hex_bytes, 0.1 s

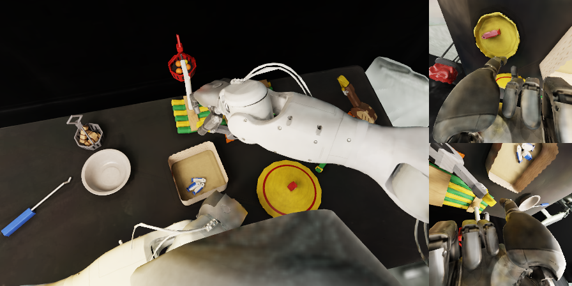R -34 665 369, -20 98 -2, 14 0 -99, 42, tips -58 -64 202, -54 -116 202, -28 -75 100, -8 -78 94, 10 -86 82. L 35 729 116, 1 100 -2, 28 2 96, 19, tips -45 81 194, -44 109 193, -26 77 97, -6 80 93, 13 86 84. Camera 788, 0 91 42, 100 0 0

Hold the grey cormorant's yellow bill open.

7FF80280C800800800882800800800800800800800800800800800800800800800800800800800800800C83800800800800800800800800800800800800800800800
